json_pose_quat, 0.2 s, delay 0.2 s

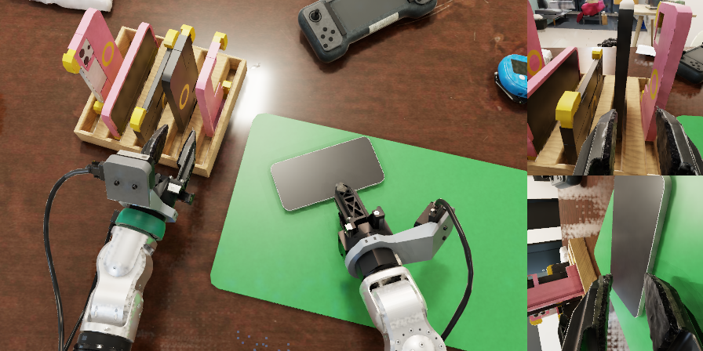R 328 -37 39, 78 42 -46, -41 -23 -89, 24. L 353 189 80, 100 -9 -2, -9 -100 0, 33. Camera 120 25 705, 31 7 -95, 22 -98 0
{"right": {"position": [0.328, -0.037, 0.039], "rotation": [0.443, -0.735, 0.437, -0.269], "gripper": 0.024}, "left": {"position": [0.353, 0.189, 0.080], "rotation": [0.033, 0.713, -0.033, 0.700], "gripper": 0.033}}

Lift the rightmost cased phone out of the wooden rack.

{"right": {"position": [0.317, -0.039, 0.099], "rotation": [0.503, -0.755, 0.275, -0.319], "gripper": 0.044}, "left": {"position": [0.352, 0.204, 0.080], "rotation": [0.035, 0.713, -0.027, 0.699], "gripper": 0.034}}
